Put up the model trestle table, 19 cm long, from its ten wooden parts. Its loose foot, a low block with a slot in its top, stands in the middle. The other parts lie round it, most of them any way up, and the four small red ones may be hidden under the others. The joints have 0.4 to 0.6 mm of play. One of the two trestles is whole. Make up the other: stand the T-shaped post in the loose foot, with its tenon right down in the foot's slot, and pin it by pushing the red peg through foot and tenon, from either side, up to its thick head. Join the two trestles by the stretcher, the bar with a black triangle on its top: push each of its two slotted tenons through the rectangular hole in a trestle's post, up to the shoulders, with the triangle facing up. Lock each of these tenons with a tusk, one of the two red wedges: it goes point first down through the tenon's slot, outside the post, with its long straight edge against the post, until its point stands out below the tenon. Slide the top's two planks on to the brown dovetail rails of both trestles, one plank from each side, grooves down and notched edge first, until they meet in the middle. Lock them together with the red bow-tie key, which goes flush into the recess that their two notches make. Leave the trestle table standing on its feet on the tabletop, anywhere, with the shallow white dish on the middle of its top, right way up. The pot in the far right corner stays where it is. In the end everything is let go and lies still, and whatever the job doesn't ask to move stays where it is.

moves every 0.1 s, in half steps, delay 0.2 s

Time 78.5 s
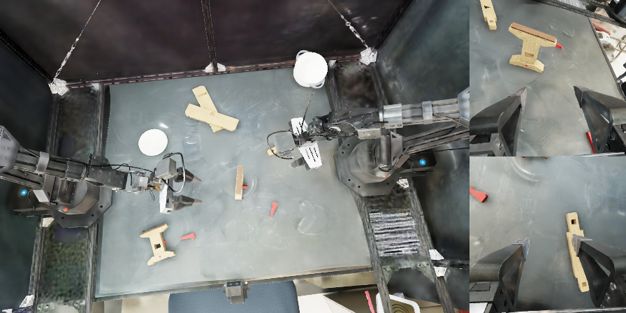C571 R541709319459591492468494595053 L475703289589545497513466407062

R539524542491488509500 L462504483476490513500
R545530557488492511500 L457504478474488513500
R534538557484494512500 L451506475470488514500
R525548552478490513500 L447506473465486517500
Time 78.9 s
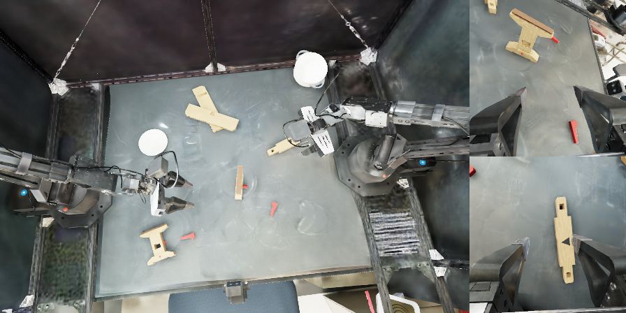C571 R548710329454588488460491591053 L469701286587549496521455413062

R514538532481496507500 L460508480476490515500
R506528517483500506500 L461512478473490517500
R499522508487496504500 L457512476469486518500
R499516506490498503500 L453512473463484521500
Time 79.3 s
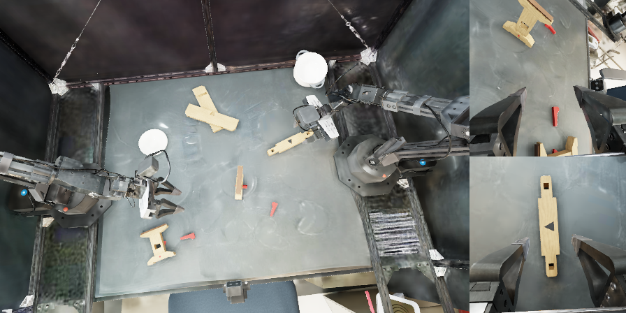C571 R552717339449584481455494589053 L463700282585553493530441425062

R498506502494500503500 L454514469460486523500
R497502495 L455518472462484525500
R497502494 L457520472464484527500
R499502492 L461522472466482530500
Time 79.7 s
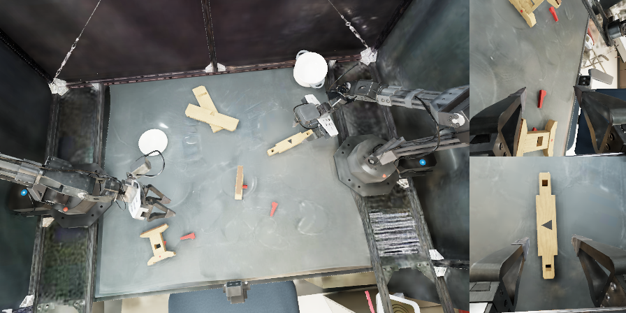C571 R552719341448582477454495589053 L456699277580558487542429443062

R499502494 L462522470470482530500
R499502494 L465524473476484531500
R501502496 L469522474481486532500
R501502496 L477518477481486532500
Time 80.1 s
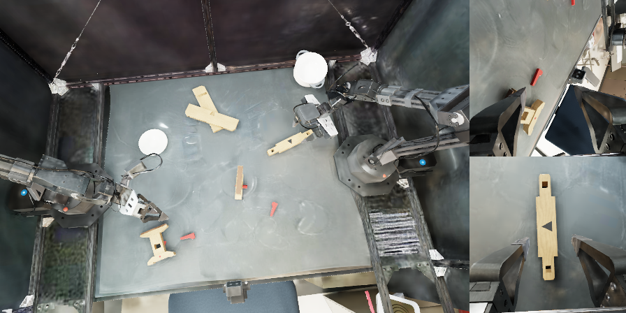C571 R552719340448582477454496589053 L450701273573566480559426469062

L479518477479484531500
L483520477477480533500
L483522477479480535500
L485524478481480538500
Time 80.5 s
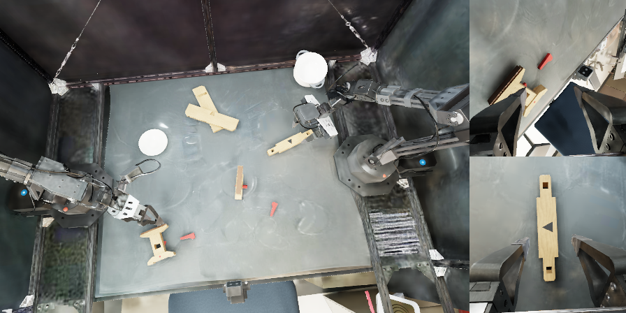C571 R552719340448582476454496589053 L445703268563575477574434486062

L487524480480480540500
L489524480480478540500
L489526480480476540500
L492526483482476540500
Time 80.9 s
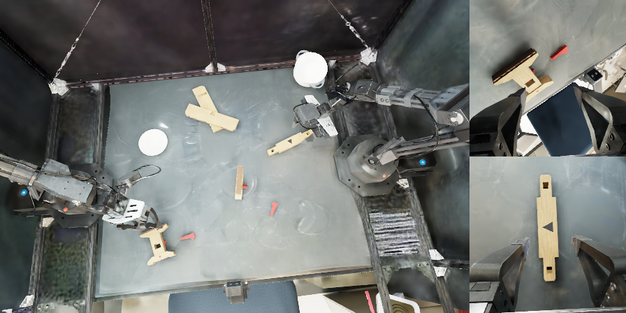C571 R552719340448582476454497589053 L442706264549583473586450504062

L494526485484476540500
L497520494490482529500
L499518496492484525500
L497520495492482527500
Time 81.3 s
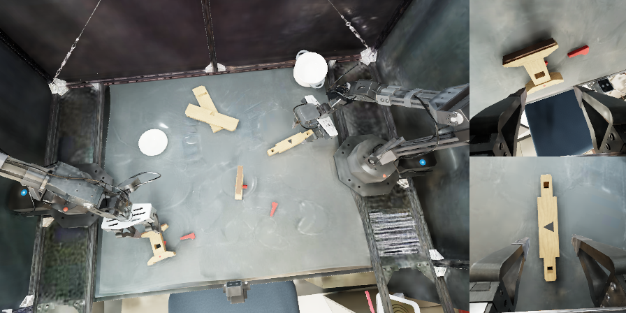C571 R552719340448582476454497589053 L440710260535589469594470519062

L499520496490482527500
L499520496490482527500
L499520496492482527500
L498516498493484523500
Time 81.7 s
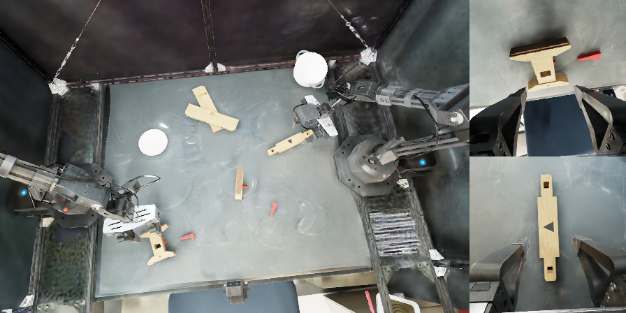C571 R552719340448582476454497589053 L440712259526591467595484528062

L498516500495488520500
L500514502496490516500
L500512502498492512500
L499508504499494508500
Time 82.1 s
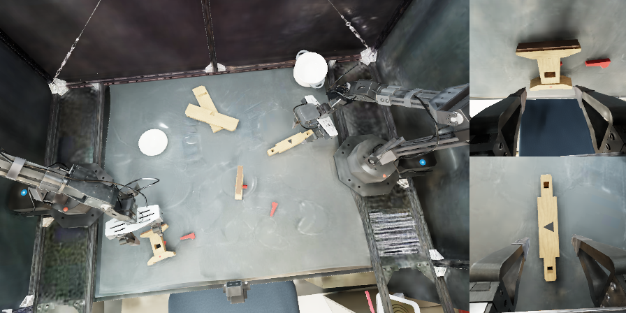C571 R552719340448582476454497589053 L439714257518592465594495535062

L501506504499496506500
L499508506501496506500
L499508506501496506500
L499506504
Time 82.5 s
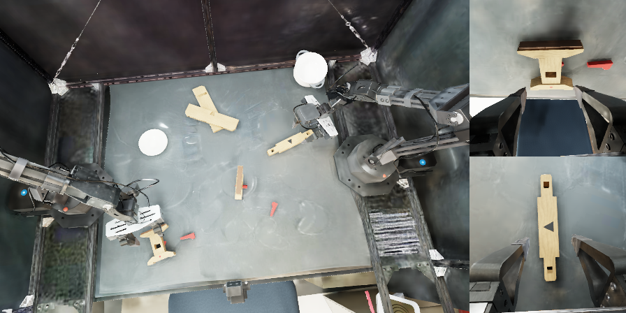C571 R552719340448582476454497589053 L439714257517592464593497536062

L501504504
hold
hold
hold
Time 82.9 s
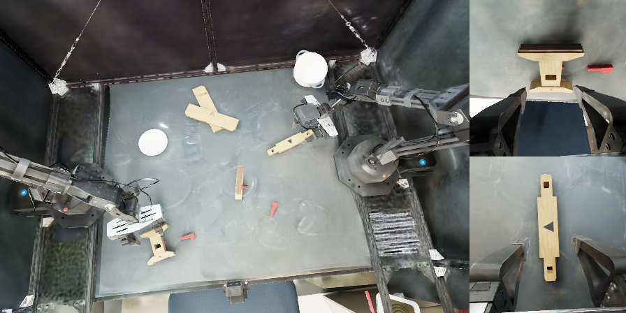C571 R552719340448582476454497589053 L439715258515592465593499537062

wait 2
L501512496503500496500
L503526494505500491500
L503536492505500491500
L497538490505502493500
L495536491505502495500
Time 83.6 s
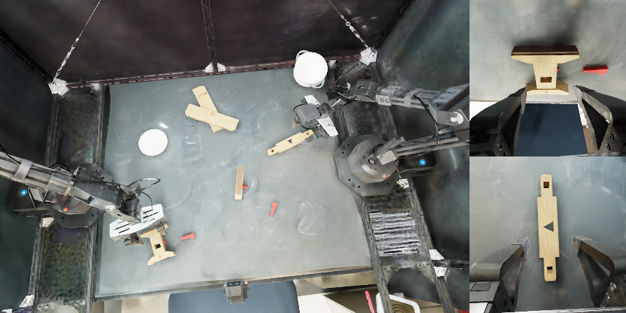C571 R552719340448582476454497589053 L441717258519592467592495539062

L495530491503504494500
L493526491
L491522493
L489520492
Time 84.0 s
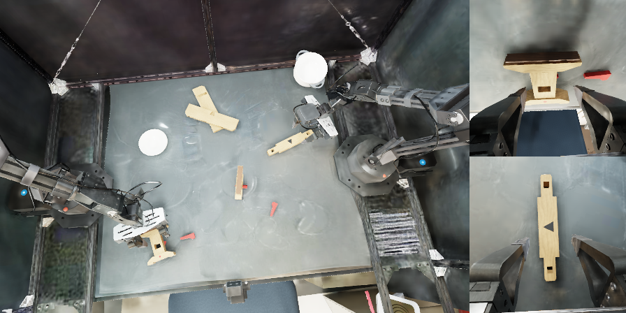C571 R552719340448582476454497589053 L443722257523592469591490539062

L491520493
L491522493
L491516493
L489510494
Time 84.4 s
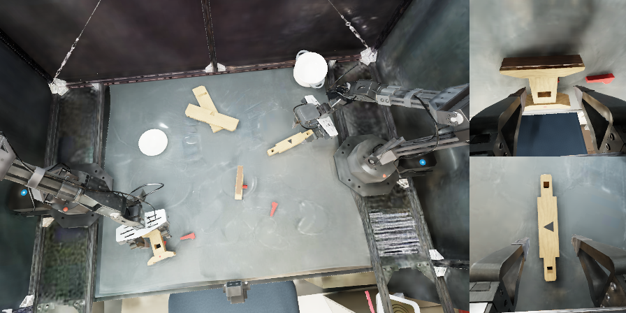C571 R552719340448582476454497589053 L443724256524592468591490539062

L486508496
L486506496
L486506496
L486506498
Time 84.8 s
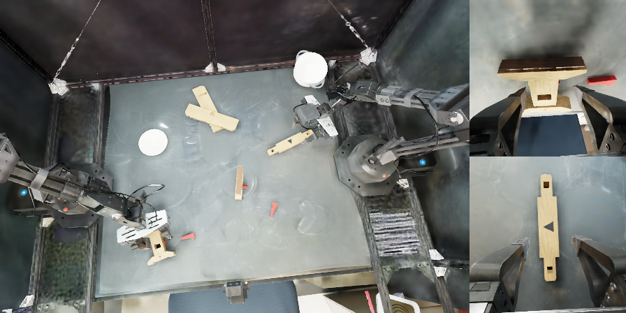C571 R552719340448582476454497589053 L443725255524592468591490540062

L490504499
L494502499
hold
hold
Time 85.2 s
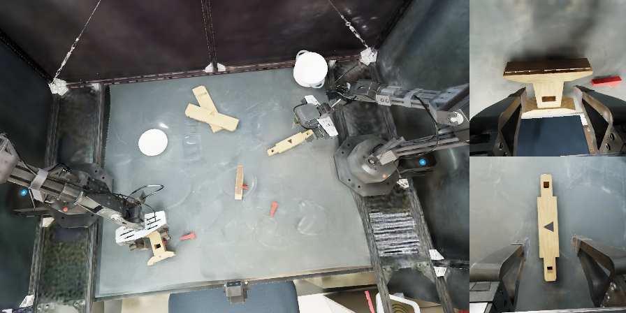C571 R552719340448582476454497589053 L442726255523592469592490538062

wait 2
L500500500502500498460
L500500500500500498460
L500498498500500500460
L502498502500498500467
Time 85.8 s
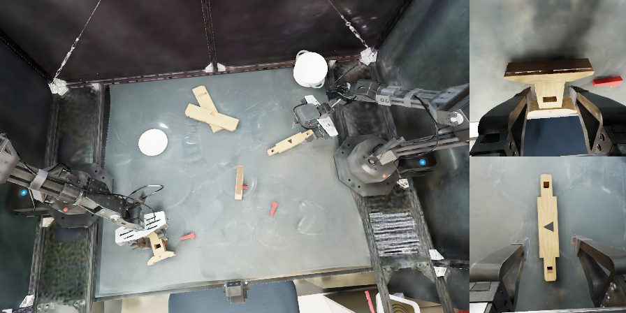C571 R552719340448582476454497589053 L442726255523592469592490538041

L502498500500498500467
L504498501500498498467
R494512497 L502494500
R491526493 L502490500498500502490
